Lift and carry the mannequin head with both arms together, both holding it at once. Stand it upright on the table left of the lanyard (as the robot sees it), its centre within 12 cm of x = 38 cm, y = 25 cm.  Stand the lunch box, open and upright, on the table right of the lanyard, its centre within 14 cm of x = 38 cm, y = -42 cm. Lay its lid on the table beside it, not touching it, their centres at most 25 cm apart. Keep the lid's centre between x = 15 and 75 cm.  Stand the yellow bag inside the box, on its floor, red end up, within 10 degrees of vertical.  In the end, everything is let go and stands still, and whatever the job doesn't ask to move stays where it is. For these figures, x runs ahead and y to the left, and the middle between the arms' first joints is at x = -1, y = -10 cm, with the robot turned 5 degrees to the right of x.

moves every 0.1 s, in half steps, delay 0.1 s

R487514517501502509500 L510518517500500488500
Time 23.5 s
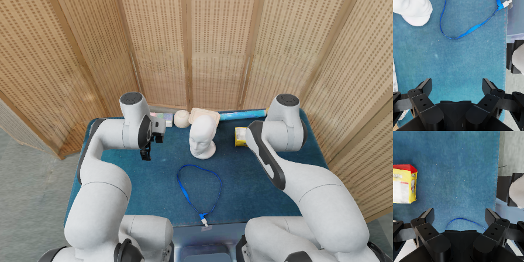C555 R568724374501600499502499400085e568640257 L446723378501600502496502400085e442640259

R473528536501502516500 L521536534499498479500
R465542550501502521500 L528552549499498472500
R464540553501502521500 L530550549499500472500
R470528542502502518500 L528536542500500474500
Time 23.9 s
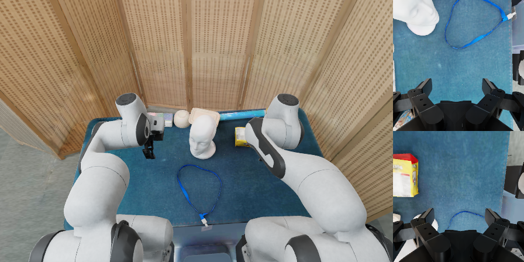C555 R563730381490600500500500400085e569637265 L450730385516599501497502400085e440637268

R469530540500502519500 L523536542499500475500
R464534545502502522500 L528542546499498472500
R471532544501502521500 L525540541500498477500
R472532543502502518500 L523540542500500477500
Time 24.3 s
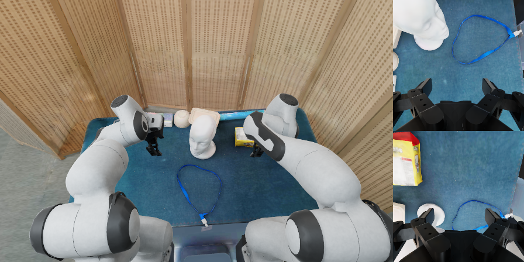C555 R556737389476597501499500400085e571634277 L456739393534594501499502400085e438634282

R464530545501502521500 L527538544499500472500
R468530543502502518500 L522538543500498474500
R472534543500502519500 L522542543501498476500
R467530546502504522500 L532536544501498471500
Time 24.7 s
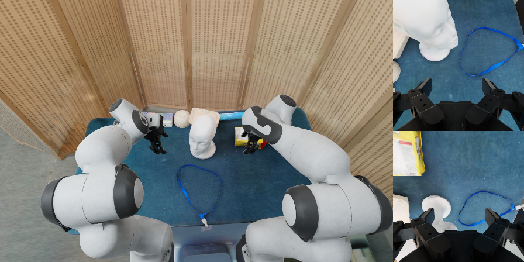C555 R550744398464593502497500400085e571632290 L460747401550587501500501400085e438633298

R470530542503502520500 L525536541499500475500
R471534544502502518500 L522542543500500477500
R466530544501504521500 L527536547500498474500
R472530543502502518500 L522538540500498474500
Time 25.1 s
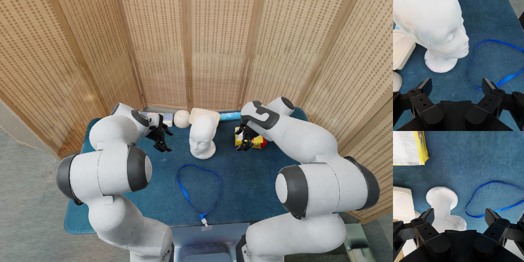C555 R543750406451587503494501400085e570633303 L466755409565576502501501400085e441635314

R472534543502502518500 L522544543500500477500
R465530547501502521500 L527538547500498474500
R468530543503502520500 L522536543500498474500
R470536542502502518500 L523544542500502474500
